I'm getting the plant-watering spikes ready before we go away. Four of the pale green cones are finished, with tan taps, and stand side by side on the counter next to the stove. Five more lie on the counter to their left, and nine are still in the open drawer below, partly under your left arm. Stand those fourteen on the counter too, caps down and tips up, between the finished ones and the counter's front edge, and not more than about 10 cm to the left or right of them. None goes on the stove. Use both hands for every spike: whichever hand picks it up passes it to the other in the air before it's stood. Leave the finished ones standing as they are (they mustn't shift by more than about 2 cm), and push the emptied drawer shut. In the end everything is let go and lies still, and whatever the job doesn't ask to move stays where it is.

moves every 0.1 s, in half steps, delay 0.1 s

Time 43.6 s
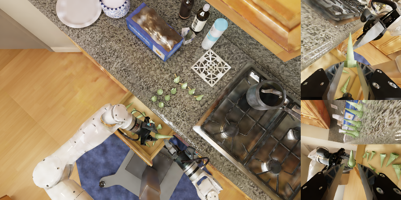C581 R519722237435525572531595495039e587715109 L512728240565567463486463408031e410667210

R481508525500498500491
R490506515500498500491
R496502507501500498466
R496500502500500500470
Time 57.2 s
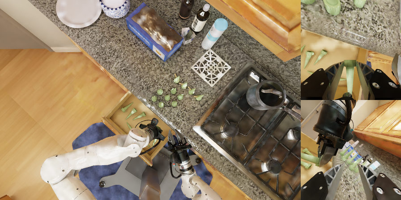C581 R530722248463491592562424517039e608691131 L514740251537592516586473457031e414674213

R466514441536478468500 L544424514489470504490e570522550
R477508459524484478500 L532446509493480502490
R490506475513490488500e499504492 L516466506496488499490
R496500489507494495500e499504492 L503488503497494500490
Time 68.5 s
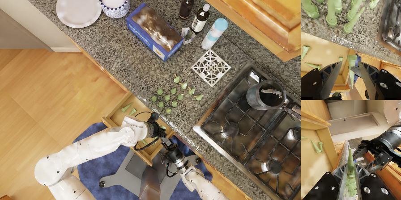C581 R515725247441495580520402509016e607684144 L513722250544590499583459463044e413662215

R551478545476532543490 L432538536513508509500
R554474544476534546490 L438562529514510512500
R557472547476536546490e488536477 L440570527514510515500
R554472544475534547490e484538481 L445572524512512513500
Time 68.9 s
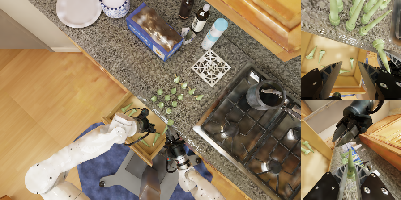C581 R526721257463495593551416516016e605689141 L500729258538592507583470454044e408660209

R554472544477534548490 L445574524512512513500
R553472546478534547490 L444574525514512515500
R550472546476534546490 L443574522514512515500
R553476549476536546490 L445576524512510513500
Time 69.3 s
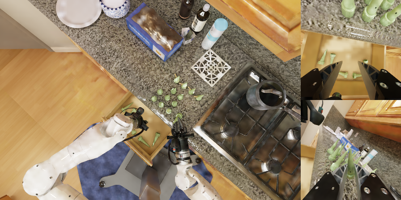C581 R538717267489506599581442512016e601696140 L490743265530594516580484442044e406660207

R552476550478536547490 L445576524512510513500
R555494553475536547490 L446578525514510515500
R555504556476536546490 L448578524514510515500
R545522552478534544490e428534541 L458578521512510513500
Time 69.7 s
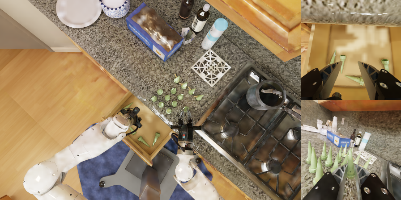C581 R549714278510524596597475496016e592701147 L480758271523594525576499435044e406661206

R537538548477532541490e422528541 L463578521511510512500
R525540532482524530490 L477558512506506508500
R518528519490516518490 L483538504502502507500
R509518508496506507490 L492518503
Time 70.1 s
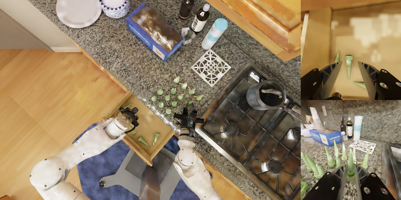C581 R554720286519541589598498479016e579705155 L475770275519593531571509430044e408664208

R506508502 L492510501
R504502498 L492504501
R504502498 L493504499
R504502498 L493504499
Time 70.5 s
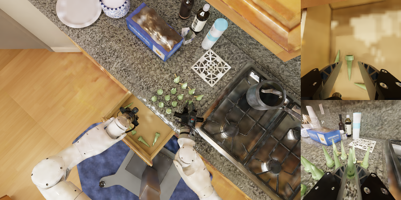C581 R554721287520542589598500478016e578706156 L475771276518593531571510430044e408665208

R504502498 L493504499
L494504500
L497502500
hold
hold
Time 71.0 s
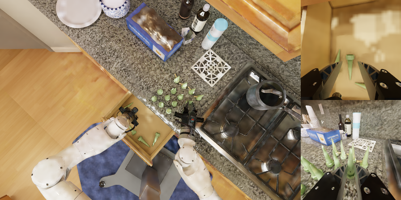C581 R555721287520542589598500478016e578706155 L474772276517594531571510430044e408666209

hold
R502512501 L502522507
R502522501 L504544514
R503526500 L503552515500498500500
R503522500 L501548517
R503514500 L501532511
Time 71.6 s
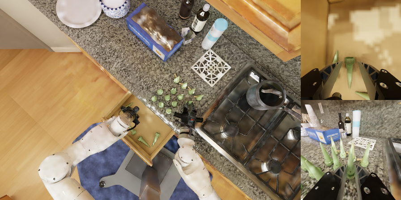C581 R555725287520542589598500478016e578706155 L475780278517593531571510430044e411670211

R501510498 L499518507
R500504500501500498525 L500508506502498501460
R500504500501500498525 L500504503500498500460
R500504500500500500518 L500500500500500500471
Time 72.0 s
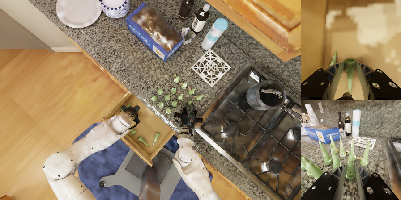C581 R555726287520541589598500478029e578707154 L475783280517593532572511431031e413672212

L500500500500500500471
R496494486505494491500 L500488497498498499471
R492486469510488482500 L500476494498494499490
R472478444520476467500 L504450495496490499490
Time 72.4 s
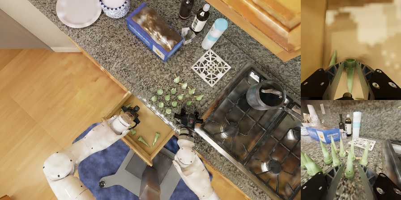C581 R556725285520538590598495480039e581707151 L475783279516594531573510432031e413671212

R457466428528466455500 L511432494494488498490
R435478425529462451500 L518424500497486497490
R424478434531462452500 L521426497497486497490
R414492447529462451500e525490471 L523426498495486496490
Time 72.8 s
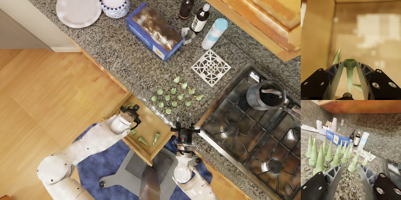C581 R547720271506513599594465499039e593705140 L476770276514595527580506440031e411668211

R412500461529464451500e512494489 L520426501494486498490
R407518473528466453500 L520426504496488499490
R414522483530466450500 L523426504497488497490
R410524494530466450500 L524426503497486497490
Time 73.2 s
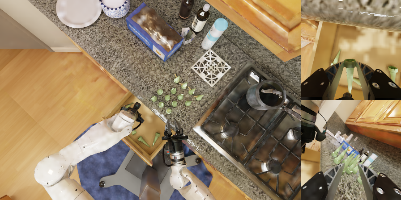C581 R527720263480492598573433509039e596703139 L479756275512596524586502449031e411666212

R411528499530466450500 L523426501497486497490
R411528502530466450500 L523426501495488496490
R415532506530466450500 L521428503494486498490
R418528503529468451500 L519430506497486497490
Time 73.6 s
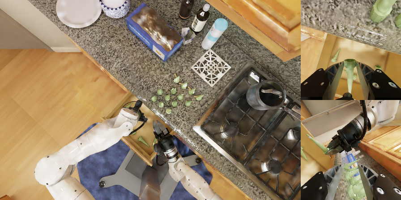C581 R507725262450483585541409506039e592700149 L484742274511598519591499458031e413664214

R423524500528470453500e471488546 L516432506497486497490
R446514498519480469500e479492527 L510452504498490499490
R472506499512490484500 L508468507
R486502498505494491500 L503484503
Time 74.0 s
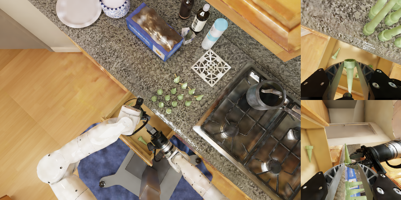C581 R493729261431486571515401495039e587697157 L486732274510598518594497465031e416663217

R496498502 L503492503e499488502
R499496502 L502496501e500488500
hold
hold
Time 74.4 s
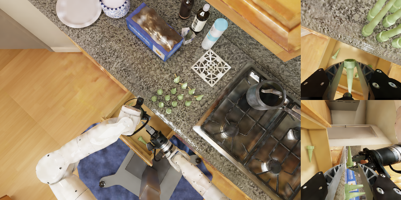C581 R492729260430487570512401494039e587697158 L487730274510598518594497465031e416662217

hold
hold
hold
hold
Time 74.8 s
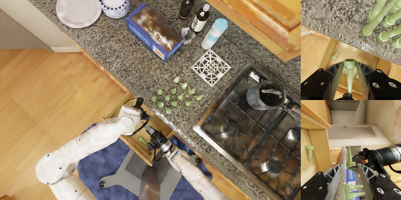C581 R492729261430487570512401494039e587697158 L487730274510598518594497466031e416662217

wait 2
R486502517
R471504530500502500500
R464502535
R470504535
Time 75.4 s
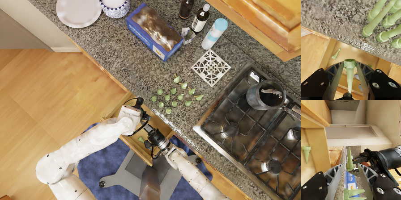C581 R487729264430487570512401494039e583697161 L487730274510598518594497466031e416661217

R482502524500502500490
R491502513500502500490 Le500484500
R496502507500502500466 Le499482502
R499500504500500500470
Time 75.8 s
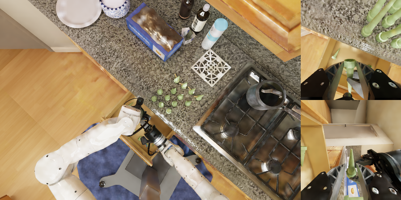C581 R484729269431487571512401493023e578698163 L487730274510598518594497466031e416660217

R502504501500500500485
R502504501500500500485
R502504501500500500485
R502504501
